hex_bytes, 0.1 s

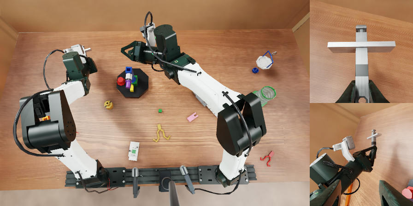R -106 545 391, -88 32 36, 45 82 35, 41. L -331 699 452, -19 54 82, 96 -9 28, 13. Camera 785, -1 95 32, 100 1 0

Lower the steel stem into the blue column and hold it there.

83380A80083481C7CF8FF8638E77696C389D888FFF
